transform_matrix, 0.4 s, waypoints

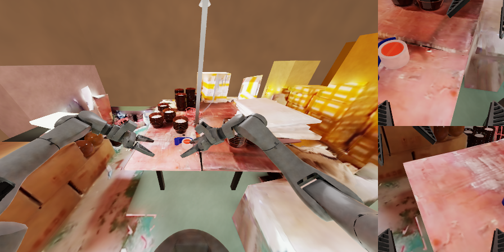R 529 32 194, 29 68 -67, 92 -39 0, 119. L 540 246 194, 22 -71 -67, -96 -30 0, 119. Base. Camera 42 23 644, 86 -1 -51, 0 -100 0
right matrix: 0.261 0.922 0.287 0.529 0.619 -0.388 0.683 0.032 0.741 0.000 -0.672 0.194; gripper: 0.119
left matrix: 0.195 -0.955 0.222 0.540 -0.639 -0.296 -0.710 0.246 0.744 -0.003 -0.668 0.194; gripper: 0.119
base: 0.000 0.000 0.000

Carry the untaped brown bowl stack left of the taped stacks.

right matrix: 0.262 0.921 0.289 0.529 0.618 -0.390 0.682 0.032 0.741 0.000 -0.671 0.194
left matrix: 0.196 -0.955 0.222 0.540 -0.639 -0.296 -0.710 0.246 0.744 -0.003 -0.668 0.194
base: 0.019 0.004 -0.005
